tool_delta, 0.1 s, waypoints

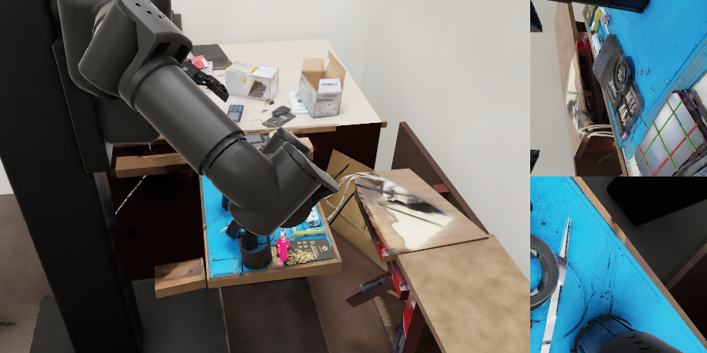R -59 824 907, -36 91 22, 52 1 85, 82. L -125 660 1207, 76 50 -41, 48 0 88, 90. Camera 836, 0 60 80, 100 0 0

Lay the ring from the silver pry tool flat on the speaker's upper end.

R501501500499501500488 L500500500500500500501
